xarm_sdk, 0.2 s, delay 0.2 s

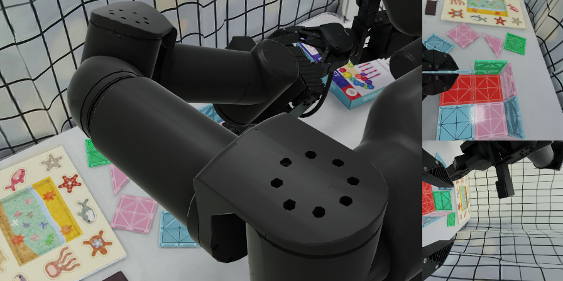R 474 -156 183, 27 96 0, 96 -27 0, 87. L 398 29 99, 34 39 -86, -1 -91 -42, 6. Camera -108 381 872, 53 -36 -77, -56 -83 0
right.set_servo_cartesian([473.5, -156.3, 182.6, 115.2, -89.7, 139.3])
right.set_gripper_position(688)
left.set_servo_cartesian([397.5, 29.5, 98.6, -154.1, -17.8, -9.1])
left.set_gripper_position(48)

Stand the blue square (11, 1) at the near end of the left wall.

right.set_servo_cartesian([473.5, -156.2, 182.5, 106.5, -89.6, 148.0])
right.set_gripper_position(694)
left.set_servo_cartesian([399.0, 31.5, 87.3, -151.1, -18.1, -9.5])
left.set_gripper_position(0)
